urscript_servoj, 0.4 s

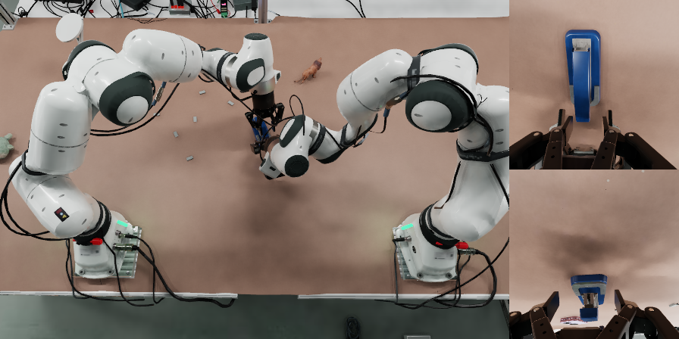R joints 42 31 20 -124 -108 142 -42, 343 -10 31, 64 22 -74, -30 95 2, 81. L joints -45 38 -7 -95 -17 124 -58, 357 -11 76, -35 -12 -93, 33 -94 0, 45. Camera -286 19 1137, 42 1 -91, 1 -100 -1
servoj([0.7300, 0.5482, 0.3561, -2.1595, -1.8841, 2.4728, -0.7292]) # right
rq_move(25) # right
servoj([-0.7903, 0.6577, -0.1137, -1.6658, -0.3053, 2.1718, -1.0168]) # left
rq_move(126) # left

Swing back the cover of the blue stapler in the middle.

servoj([0.7299, 0.6026, 0.3448, -2.1060, -1.8841, 2.4803, -0.7666]) # right
rq_move(26) # right
servoj([-0.7810, 0.6684, -0.1180, -1.6883, -0.3109, 2.1925, -0.9926]) # left
rq_move(127) # left
